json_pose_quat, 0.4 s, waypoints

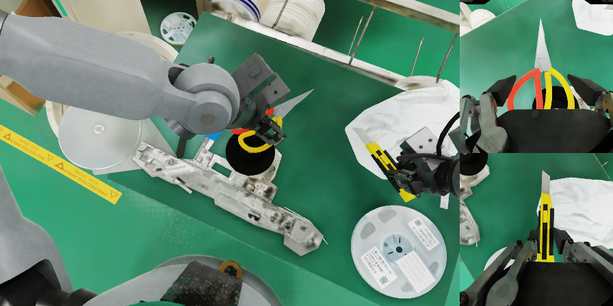R 416 -235 60, 22 31 -93, 80 -59 0, 26. L 446 23 43, 40 -30 -87, -59 -81 1, 96. Camera 125 -8 780, 28 11 -95, 35 -94 0
{"right": {"position": [0.416, -0.235, 0.060], "rotation": [0.088, -0.876, -0.442, -0.172], "gripper": 0.026}, "left": {"position": [0.446, 0.023, 0.043], "rotation": [0.083, 0.919, -0.297, 0.244], "gripper": 0.096}}

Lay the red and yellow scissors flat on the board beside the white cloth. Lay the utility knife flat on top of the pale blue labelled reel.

{"right": {"position": [0.325, -0.282, 0.057], "rotation": [0.119, -0.810, -0.548, -0.172], "gripper": 0.000}, "left": {"position": [0.400, -0.068, 0.044], "rotation": [0.134, 0.831, -0.493, 0.222], "gripper": 0.070}}
